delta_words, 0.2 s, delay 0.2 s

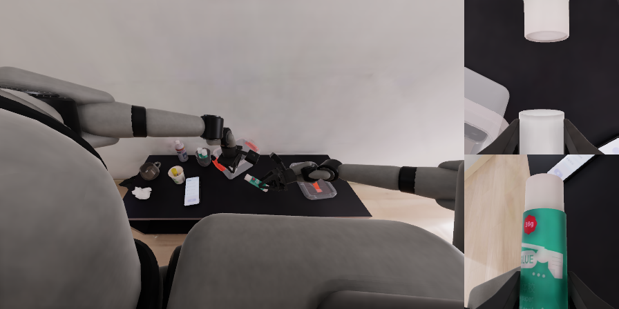R 123 477 289, -92 36 -12, 13 58 80, 29. L 9 438 341, 16 98 -7, -41 0 -91, 26. Base. Camera 623, 0 72 70, 100 0 0

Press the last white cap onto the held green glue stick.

R left 13 up 1 away 4 tipnear 1 tipleft 1 close 29 L right 0 close 26 B500500500
